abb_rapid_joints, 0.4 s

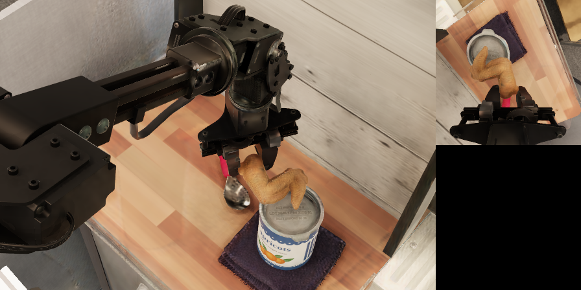R joints 12 14 13 0 62 -52, 327 73 122, 1 0 -100, -90 44 -1, 23. Camera 56 -178 638, 40 44 -80, 74 -68 0
MoveAbsJ [12.2,14.2,13.3,0.4,61.7,-51.9], vmax, fine, tool0;
g_MoveTo 23.2;

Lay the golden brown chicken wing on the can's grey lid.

MoveAbsJ [7.8,17.8,12.9,0.3,59.8,-54.9], vmax, fine, tool0;
g_MoveTo 0.0;
